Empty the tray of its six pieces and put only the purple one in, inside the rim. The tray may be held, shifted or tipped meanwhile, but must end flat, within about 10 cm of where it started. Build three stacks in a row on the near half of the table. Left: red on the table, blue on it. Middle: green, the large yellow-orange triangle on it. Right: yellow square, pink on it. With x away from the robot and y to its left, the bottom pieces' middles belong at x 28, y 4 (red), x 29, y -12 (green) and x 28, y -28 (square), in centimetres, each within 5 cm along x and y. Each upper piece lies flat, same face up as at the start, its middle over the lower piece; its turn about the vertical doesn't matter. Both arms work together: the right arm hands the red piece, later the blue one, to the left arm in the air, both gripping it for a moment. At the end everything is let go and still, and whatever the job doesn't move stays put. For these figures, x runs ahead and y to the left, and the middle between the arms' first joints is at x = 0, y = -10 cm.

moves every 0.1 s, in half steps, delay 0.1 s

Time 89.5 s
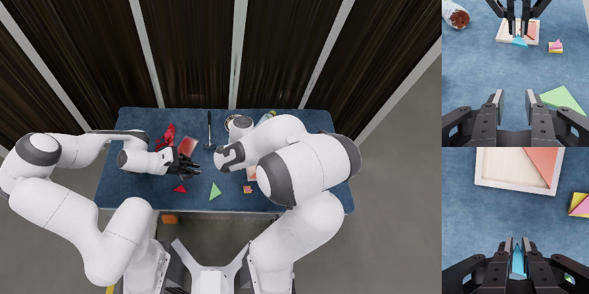C557 R519761390499600500519500402010e547616314 L478754383580557517521500402024e368657334

R449492485500536500490
R450492483500538500490
R448494483500538500490
R448494483500538500490
R451494486500536498490
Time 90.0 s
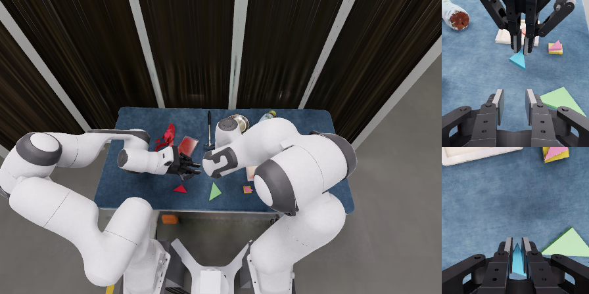C557 R504759386499600500480500402010e545616312 L478753383580557517521500402024e369656334

R470498491498522498490
R477500494498518498490
R477500496500522500490
R470500493500520500490
R475500494500516500490
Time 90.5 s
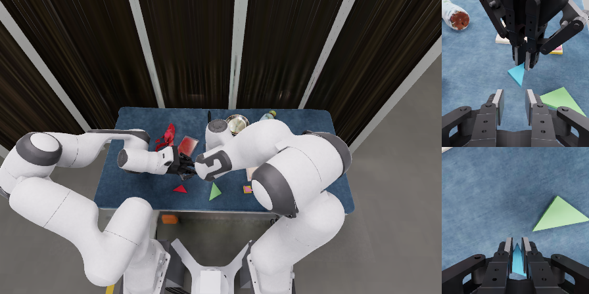C557 R497758383499600500463500407010e543616312 L478753383580557517521500402024e369656334

R484502499500514498490
R484500499500514498490
R484500499500514498490
R486500499500516500490
R488502500500516500490
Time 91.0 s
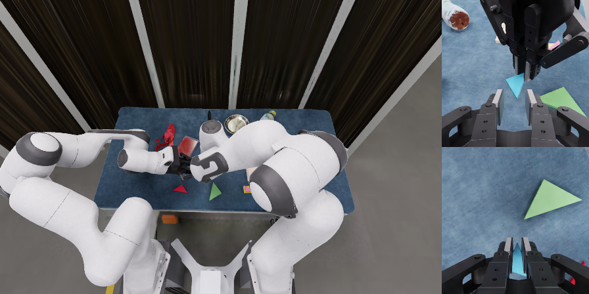C557 R493758382499600500449500414010e542616312 L478753383580557517521500402024e369656334

R488502500500510500490
R494502501
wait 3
L506504501
L513508504
L517510505
